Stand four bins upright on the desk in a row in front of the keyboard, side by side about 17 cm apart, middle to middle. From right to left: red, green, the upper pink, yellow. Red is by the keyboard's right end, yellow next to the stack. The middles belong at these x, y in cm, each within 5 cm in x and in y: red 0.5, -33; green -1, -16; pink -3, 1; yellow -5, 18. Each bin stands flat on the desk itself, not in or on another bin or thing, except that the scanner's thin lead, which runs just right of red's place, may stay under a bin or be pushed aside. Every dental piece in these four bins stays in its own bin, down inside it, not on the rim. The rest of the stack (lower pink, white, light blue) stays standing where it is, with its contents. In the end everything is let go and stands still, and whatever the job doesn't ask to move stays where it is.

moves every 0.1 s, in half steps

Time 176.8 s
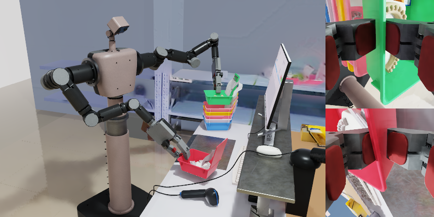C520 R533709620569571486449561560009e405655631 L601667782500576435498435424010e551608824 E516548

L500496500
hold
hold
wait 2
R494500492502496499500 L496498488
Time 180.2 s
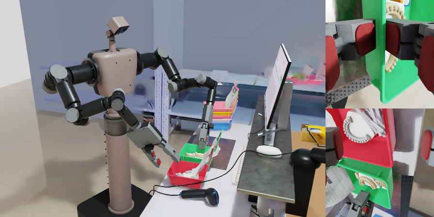C520 R506699597555582517422543545106e395635596 L557712649478577440471436429010e537641754 E516548

R488444481505500515500 L492518479
R493460486504500512500 L495514485
R498472492503500505500 L495512487
R496490497 L496508493
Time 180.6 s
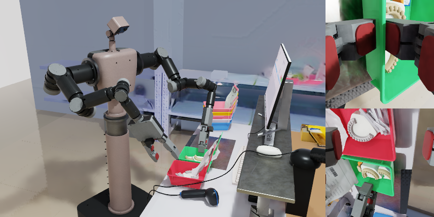C520 R505693594549585519419536546106e400624595 L556715646479577439471436429009e536640752 E516548

R499496498 L497506495
L499502498500502500529e502490495
L500500500500502500529
L500498500500500500509
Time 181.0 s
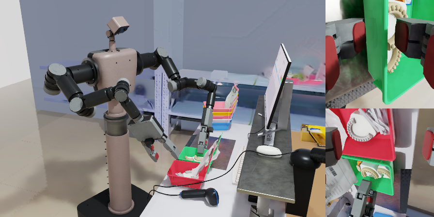C520 R504693594549585519419536547106e400624595 L555716646478577440470436429040e536639751 E516548

hold
hold
hold
hold
